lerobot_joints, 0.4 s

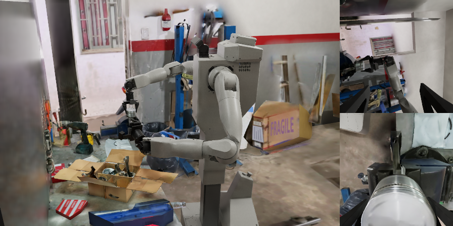R joints -66 -67 78 93 -2 -12 78, 563 -371 202, -5 16 -99, 98 22 -1, 77. L joints 9 53 -24 -101 134 41 24, 559 187 323, 40 -87 28, -16 23 96, 65. Torso joints -193. Base. Head 0 42. Camera 508 1836 989, -10 -93 -34, -99 11 0
{"right_j1.pos": -65.8, "right_j2.pos": -67.4, "right_j3.pos": 78.1, "right_j4.pos": 93.5, "right_j5.pos": -1.6, "right_j6.pos": -11.6, "right_j7.pos": 78.3, "right_grip.pos": 85, "left_j1.pos": 8.5, "left_j2.pos": 52.7, "left_j3.pos": -24.0, "left_j4.pos": -101.1, "left_j5.pos": 133.5, "left_j6.pos": 41.1, "left_j7.pos": 24.3, "left_grip.pos": 72, "t1.pos": -193.3, "forward.pos": 0.0, "left.pos": 0.0, "turn_left.pos": 0.0, "pan.pos": 0.0, "tilt.pos": 42.1}

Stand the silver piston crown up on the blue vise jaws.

{"right_j1.pos": -65.6, "right_j2.pos": -67.3, "right_j3.pos": 78.1, "right_j4.pos": 92.9, "right_j5.pos": -1.7, "right_j6.pos": -11.3, "right_j7.pos": 77.7, "right_grip.pos": 40, "left_j1.pos": 8.5, "left_j2.pos": 52.7, "left_j3.pos": -24.0, "left_j4.pos": -101.1, "left_j5.pos": 133.5, "left_j6.pos": 41.1, "left_j7.pos": 24.3, "left_grip.pos": 73, "t1.pos": -193.3, "forward.pos": 0.0, "left.pos": 0.0, "turn_left.pos": 0.0, "pan.pos": 0.0, "tilt.pos": 42.1}
